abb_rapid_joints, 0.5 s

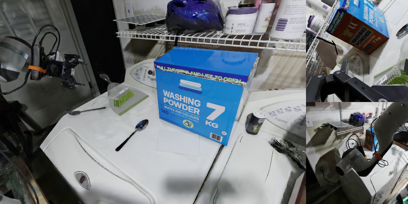R joints 15 17 36 -126 -74 76 26, 470 147 192, 46 -88 -16, -52 -12 -85, 85. Camera 200 -482 451, 61 55 -57, 63 -77 -7
MoveAbsJ [14.5,17.1,36.2,-126.2,-73.9,76.4,25.7], vmax, fine, tool0;
g_MoveTo 85.4;

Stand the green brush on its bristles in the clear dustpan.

MoveAbsJ [13.8,16.2,36.8,-126.8,-73.8,76.8,25.3], vmax, fine, tool0;
